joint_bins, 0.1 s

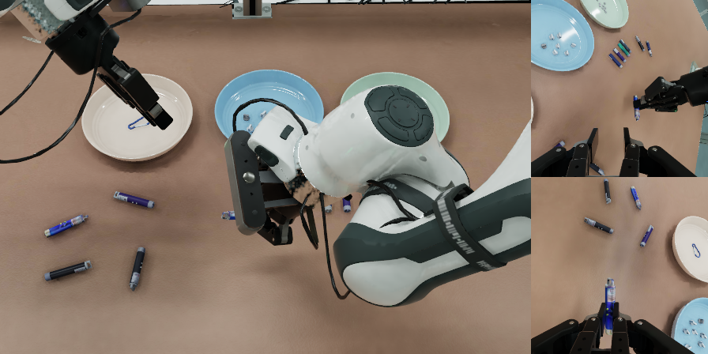R joints 27 27 21 -124 -14 177 -45, 423 7 111, 21 43 -88, 94 16 30, 13. L joints 5 27 -33 -103 -29 121 41, 520 136 213, -28 -58 -77, -67 -46 59, 35. Camera -8 -2 854, 55 -1 -83, -1 -100 1

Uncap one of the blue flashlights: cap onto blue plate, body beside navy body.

123 129 132 126 135 133 134 1 128 129 127 129 127 129 130 102
